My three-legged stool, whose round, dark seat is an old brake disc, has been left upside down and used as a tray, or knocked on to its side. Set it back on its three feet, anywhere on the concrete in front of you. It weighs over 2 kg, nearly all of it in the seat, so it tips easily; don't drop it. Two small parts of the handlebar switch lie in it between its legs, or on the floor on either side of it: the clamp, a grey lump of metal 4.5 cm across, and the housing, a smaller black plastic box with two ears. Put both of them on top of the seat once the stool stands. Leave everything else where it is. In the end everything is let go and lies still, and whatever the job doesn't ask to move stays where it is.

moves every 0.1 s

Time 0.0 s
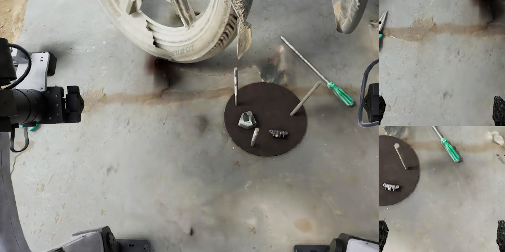C567 R583643317503589545600498497094 L420640321500588547600500500094

L513508502501505500500
L526515504502510499500
L536521505503514499500
L526509504506510499500
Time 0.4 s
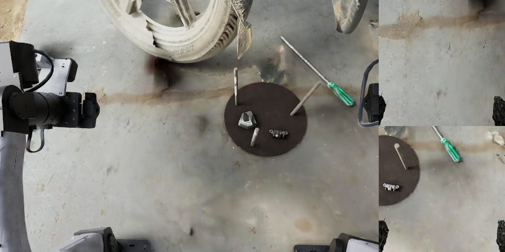C567 R583643317503589545600498497094 L427648322505590543599499490094

L527504506508510499493
L531505508509511498493
L540512508508515497500
L531510507507511497500
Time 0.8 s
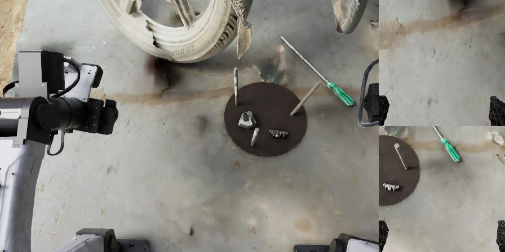C567 R583643317503589545600498497094 L437654323511589544597500477088

L531508509508511497500
L535508509509513496500
L542511508509515496500
L534507507508512496500
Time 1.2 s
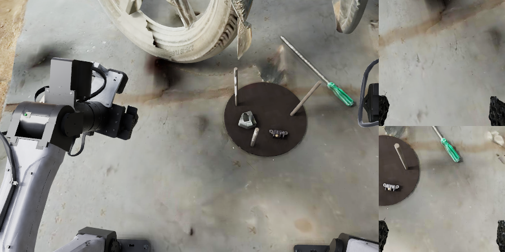C567 R583643317503589545600498497094 L446660324517588544593500464088

L535506509508513495493
L537507510508514495493
L544512509507517495500
L538509507506515495500
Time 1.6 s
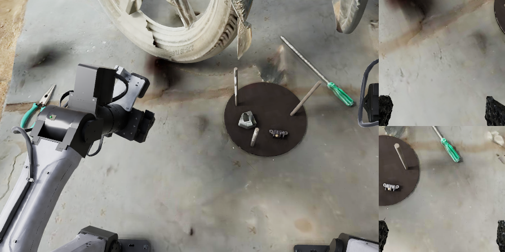C567 R583643317503589545600498497094 L456665326524586546588501453082

L538511509506515495500
L540514509506516495500
L546519509505518495500
L539514507504516495500
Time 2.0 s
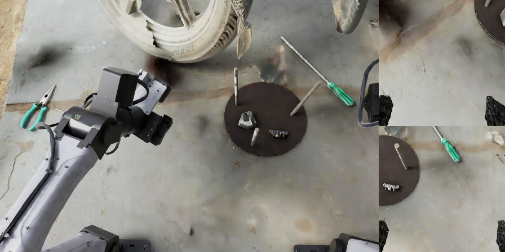C567 R583643317503589545600498497094 L466672328531584544581501442082

L540513508505516495492
L542513508506517494492
L548517507506519495500
L540514506504516495500
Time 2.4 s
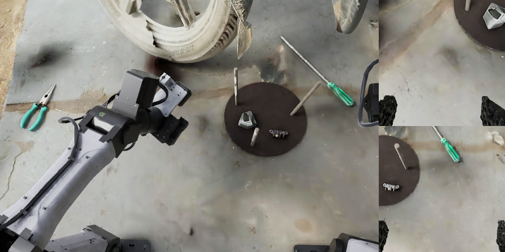C567 R583643317503589545600498497094 L476678330538583541572501431074

L541513506505517495500
L542513506505518494500
L548518505505520494500
L540515503504517495500
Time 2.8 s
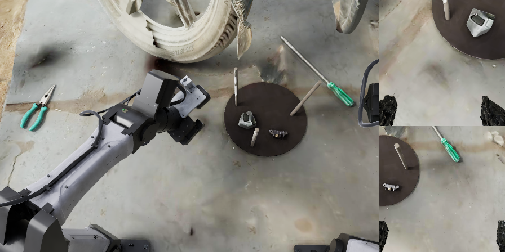C567 R583643317503589545600498497094 L487684332544581537562502422074

L540514503504517495493
L543513503505518494493
L546515503505519494500
L542511503504517494500
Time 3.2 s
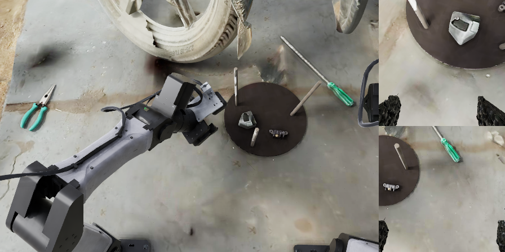C567 R583643317503589545600498497094 L496693332549581531551503414068

L538503505505515494500
L535497506506514493500
L534493507506513493500
L531492506505512493500
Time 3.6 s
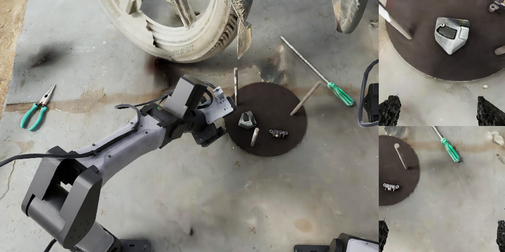C567 R583643317503589545600498497094 L502697333552580528542504409068

L528492505504510493500
L526492504504509493500
L524492503503509494500
L524492503503509494500
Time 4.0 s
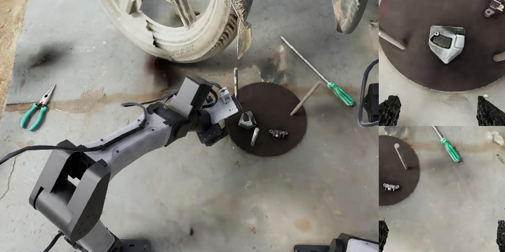C567 R583643317503589545600498497094 L506699334554580526538505408068

L524492503503509494500
L523493502503508494500
L520492502503507494500
L517490502502506495500
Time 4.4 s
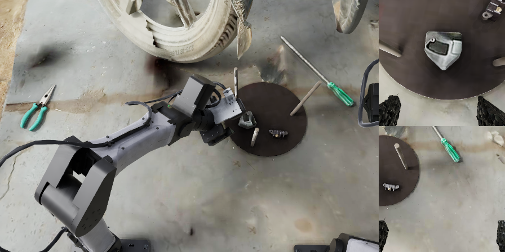C567 R583643317503589545600498497094 L508700334556579526535505407068

L516488502502505495500
L515489502502505495500
L514490500501505495500
L514491500501505495500
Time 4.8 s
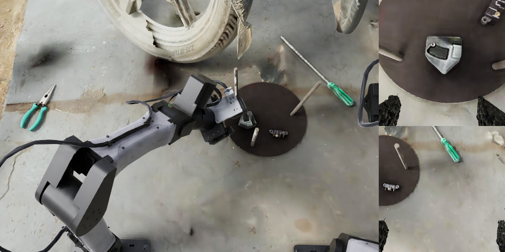C567 R583643317503589545600498497094 L509699335557578525534505406068

L512492500501504496500
L509495500501503497500
L504497500
hold
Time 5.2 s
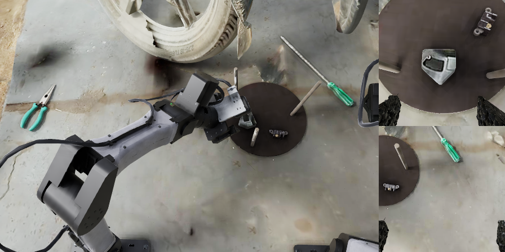C567 R583643317503589545600498497094 L512697335560576524531505405068

hold
hold
hold
L507510504499499500500
L515520508498498499500
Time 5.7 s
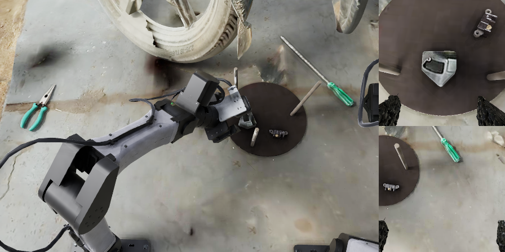C567 R583643317503589545600498497094 L513698336561576524531505405068

L514518507498498499500
L514518505497497499500
L514512507497495498500
L515511509498495498500
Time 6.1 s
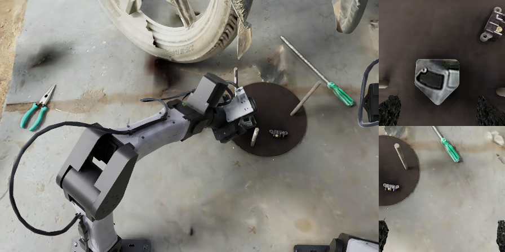C567 R583643317503589545600498497094 L518705337561576522531503405068

L510510506498496499500
L507510504498496500500
L506508505498496499500
L507508506499496499500
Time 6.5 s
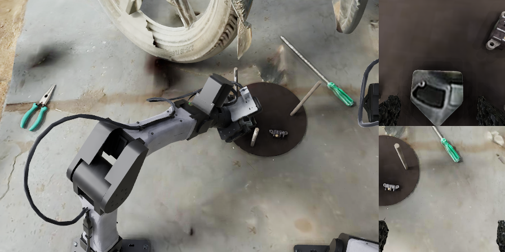C567 R583643317503589545600498497094 L521708339562576522532501405068

L506509505498496500500
L505508504498496500500
L505507503498496500500
L504507503499496500500
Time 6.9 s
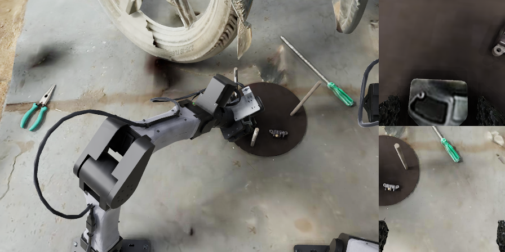C567 R583643317503589545600498497094 L523710339562576521533499406068

L503507503499496500500
L502505503499496501500
L500504503499496501500
L499502503499497501500
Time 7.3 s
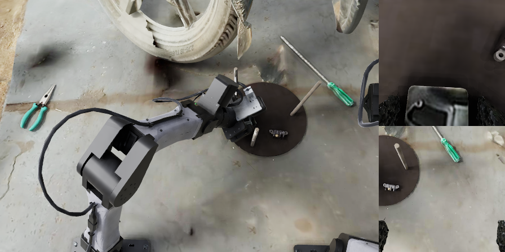C567 R583643317503589545600498497094 L524711340562575521534499406068

L498503502499497501500
L497504501499497502500
L497504501499497502500
L497504501499497502500
L497504501500497502500
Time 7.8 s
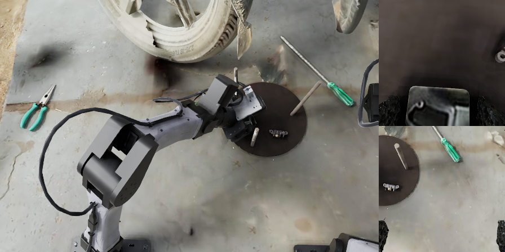C567 R583643317503589545600498497094 L524711340562575522535498406068

L497503501
L498502500
L498502500
L498502500
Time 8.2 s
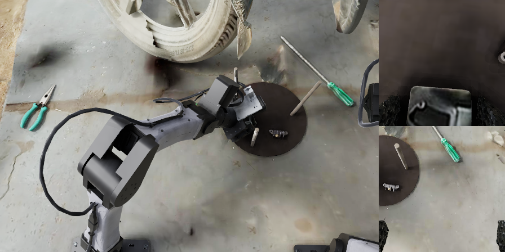C567 R583643317503589545600498497094 L524711340561576523536499407068

L498502499
L498502499
L498502499
L498502499
L498502499
L498502499
L498502499
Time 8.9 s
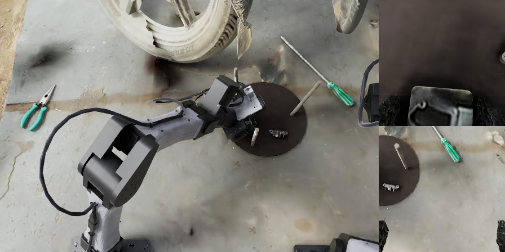C567 R583643317503589545600498497094 L524711340561576523536499407068

L498502499499500500460
L498502499499500500460
L498501498499501500460
L498502498499501500460
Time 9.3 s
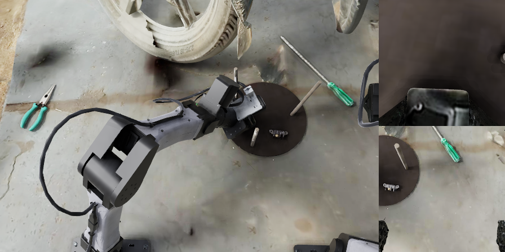C567 R583643317503589545600498497094 L524711341561576524537500407044

L498502498499501500460
L499502497499501500460
L499501497
L500501497
L500501497
L500502497
L499501497
L499501497
L500501497
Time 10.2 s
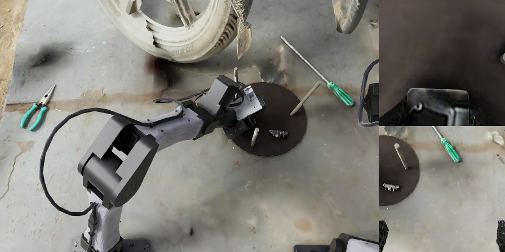C567 R583643318503589545600498497094 L524711341561576524537500407044

L499502497
L499501497
L499501497
L499502497
L499502498
L499502498
R495506501499505501500 L489491495
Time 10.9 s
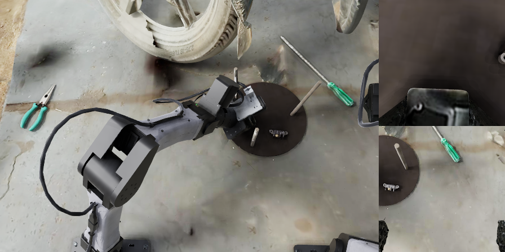C567 R583643318503589545600499497094 L524711340562575523536499407044

R491512503497511503500 L479480492
R489515504497513504500 L475474492
R490515505498517504492 L468471500501497500490
R491516506498519504492 L465468509504496498490
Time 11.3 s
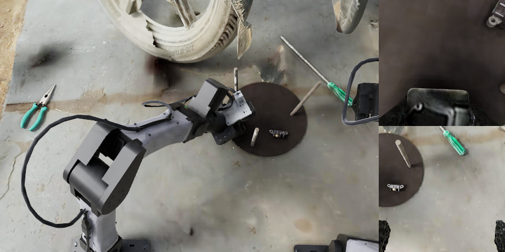C567 R579647318503591541599501490091 L516711335559579519536495407044

R490516506498520503500 L465466514506496497490
R491516507498521503495 L465467518507496496490
R491517507498522504500 L467469520508496495490
R492518508497522504500 L467472520508496495490
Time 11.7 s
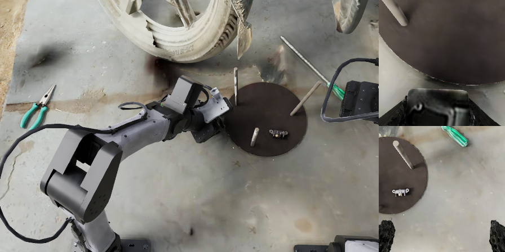C567 R574653319506593537596505472083 L500709337556580521543493410044

R491520508497522504500 L466473520508496495490
R491520507497522504500 L466473521509496495490
R491520506496521503500 L466472521509497496490
R491520506496521503492 L466473521509497496490
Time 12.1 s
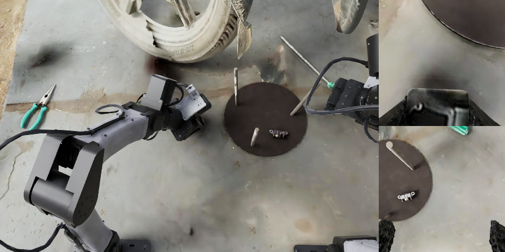C567 R570658320508594532589507455081 L486708339555580524549493413044

R490520507496522503492 L465473521510497496490
R490521505496521503500 L465475520509497497490
R490521505496521503495 L464476520509497497490
R490521504496521503495 L464476520509497497490
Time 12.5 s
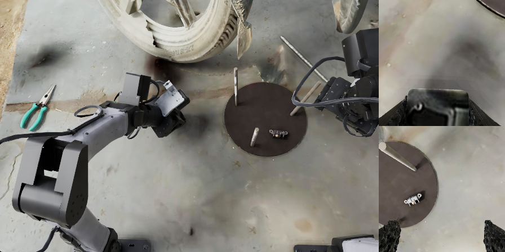C567 R567663322509596527581509442073 L474708342554579528554493416044

R490521504496521503500 L464476519509497498490
R488523504495522503495 L464481519509498498490
R487525504495524503495 L465486519509498498490
R489521503495520502500 L473488516509499499490
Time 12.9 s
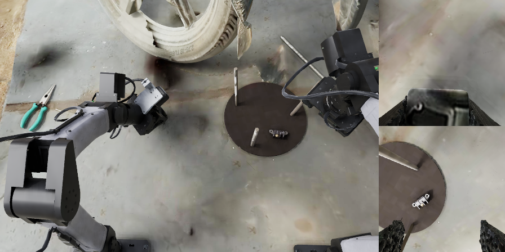C567 R561670324509597521566510426066 L459708345553578533560493420044

R488523502495522503500 L485501513508500499490
R487525502494524503500 L496513511507502499490
R483529503493527504492 L500510514508502499490
R481532503492528505492 L502502518509502499490
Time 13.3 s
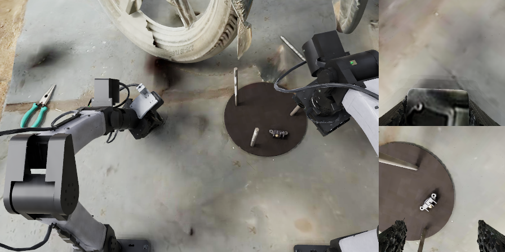C567 R557677326509599514549508413061 L457712344554578533559493420044

R480531502492529506491 L500496517508500500490
R479529501492528507495 L500496515506500500490
R484521499494521505500 L499496514506500500490
R484519498494519505500 L500495514506500500490
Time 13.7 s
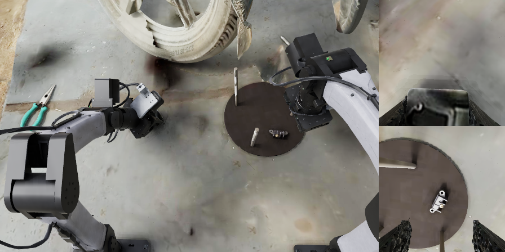C567 R552684328507599508527506404054 L457712346554577534559495419044

R485518498494518505500 L499495513505500500490
R485519497494517504500 L499495510504500501490
R487516497494513503500 L499495508503499501490
R489513496494512503492 L498495507
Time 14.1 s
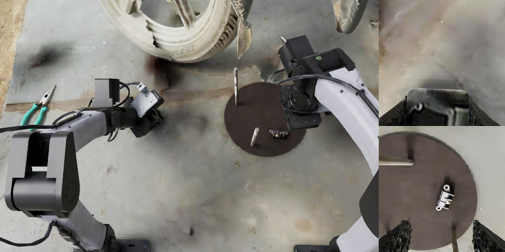C567 R549688329504600506514505401054 L457712347554576535558496419044

R490512495494510503492 L498495507
R491512495494510503500 L498495507
R490512496495509503500 L499495507
R490512496494509502500 L499496505
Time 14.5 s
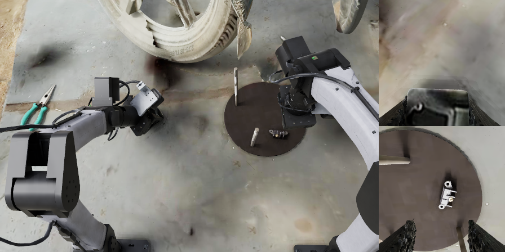C567 R547690330502600504504504400047 L457711348554576536558497419044

R490512495494508502500 L499498503
R492510494494506502500
R494506494495504501500
R496504494496503501500
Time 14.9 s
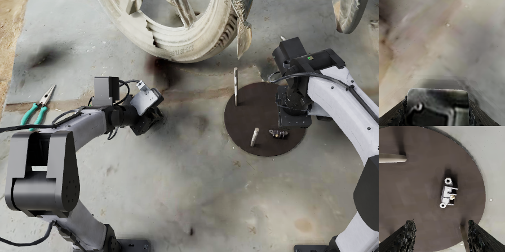C567 R545692330501600503499503400047 L457711348553576537559498419044

R496504493496502500500
R496504493495502500500
R497504493495501500500
R498504493495501500500
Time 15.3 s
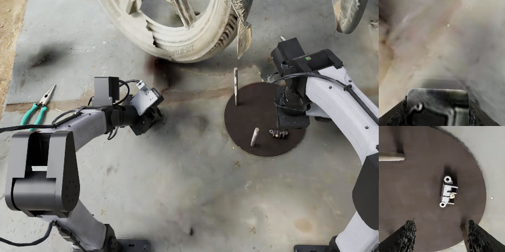C567 R544693330500600502498502400047 L457711348553576537559498419044

R499502494496501500500
R500499494
R500498494
R501499495
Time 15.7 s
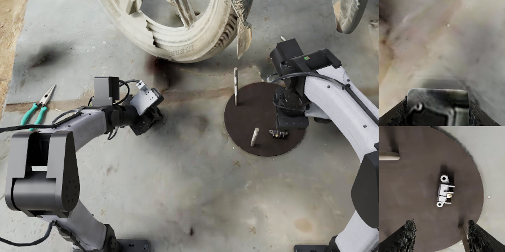C567 R544693329500600500497500400047 L457711348553576537559498419044

R501499497
R501500498
hold
hold
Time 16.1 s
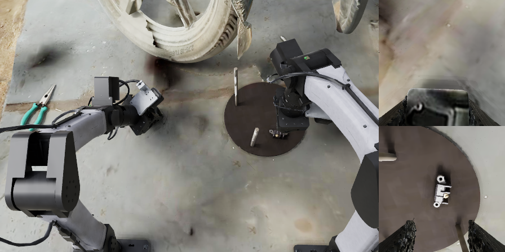C567 R544693328500600498497498400047 L457711348553576537559498419044

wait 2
R500513500
R500526500
R500525500
R499529503
R497527507504499501500
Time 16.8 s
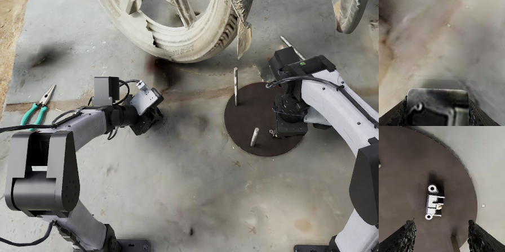C567 R545700326501600495497495400047 L457711348553576537559498419044

R497528507504499501500
R497522507504499501500
R497519508505500501500
R497516508505500501500
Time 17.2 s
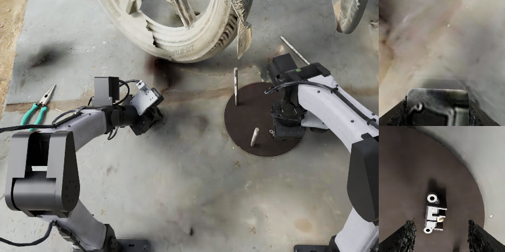C567 R545705327501600496497496400047 L457711348553576537559498419044

R498517506504500501500
R498516506503500501500
R498516505503500501500
R498516504503500501500
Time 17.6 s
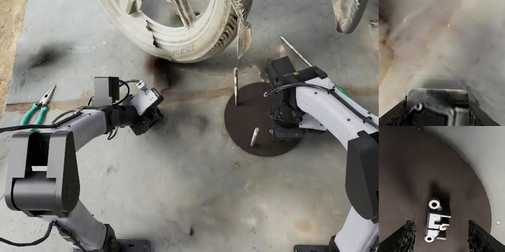C567 R544708327501600496498496400047 L457711348553576537559498419044

R499516503503500501500
R499514504
R498511504
R498508505
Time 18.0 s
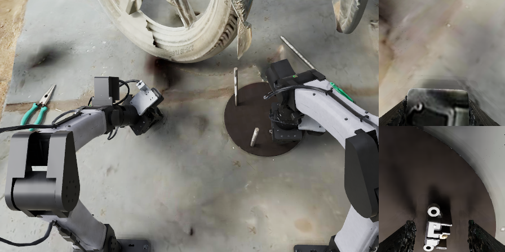C567 R544710327501600497498497400047 L457711348553576537559498419044

R499507504
R499507503
R499507502
R499505502
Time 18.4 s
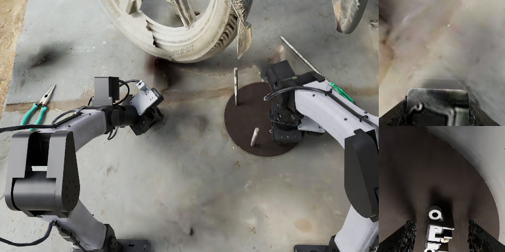C567 R544712328501600498498498400047 L457711348553576537559498419044

R499503502
R499501502
hold
hold
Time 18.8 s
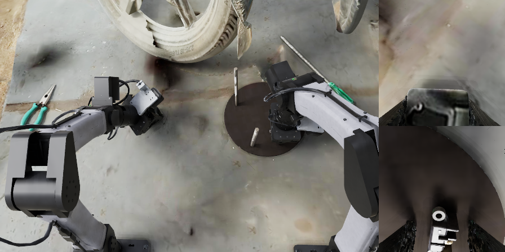C567 R544712328500600499498499400047 L457711348553576537559498419044

hold
R501500499500500500460
R500500499499500500460
R500499500500500500475
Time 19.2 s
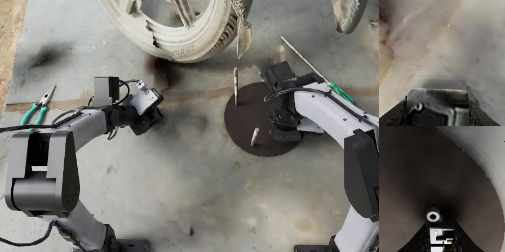C567 R544712328500600499498499400019 L457711348553576537559498419044

R501499500500500499482
R500499500500500500482
R501499500500500500482
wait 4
L500500500500501500525
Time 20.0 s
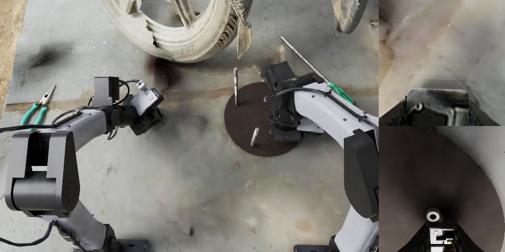C567 R544712328500600499498499400019 L457711348553576537559498419045

L500500500500501500525
L500500500500501500521
hold
hold
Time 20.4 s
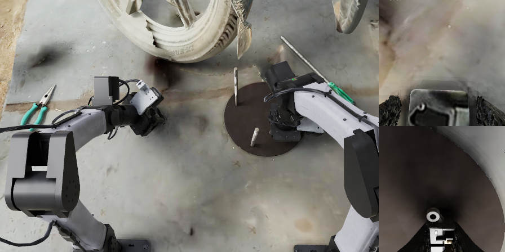C567 R544712328500600499498499400018 L457711349553576537559498419067

hold
R502480499 L495481495499499500500
R503460498 L490462492
R514458491500497500490 L484452486498493501500
R525462485501495500490 L481454482496489501500
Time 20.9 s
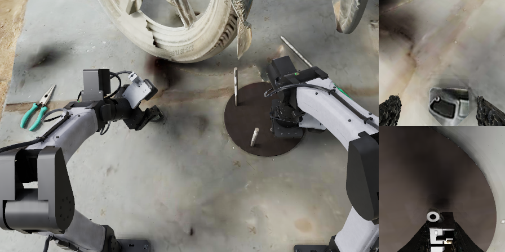C567 R545706328500600499498499400018 L454697349552573544561503421067

R535471476500493500490 L480468474491486501500
R540484469499491499490 L477478473487483502500
R539493467498490499490 L474481474486481503500
R538496469499489499490 L473478475486480503500
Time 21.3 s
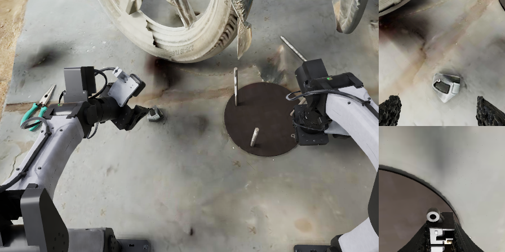C567 R556702322500600499500499400018 L450686345548574547569502428067

R538495473500488499490 L473477476487479503500
R538495475501487500490 L472477475487478503500
R538495476502487500490 L472479474487478503500
R538496476502487500490 L472479474487478503500
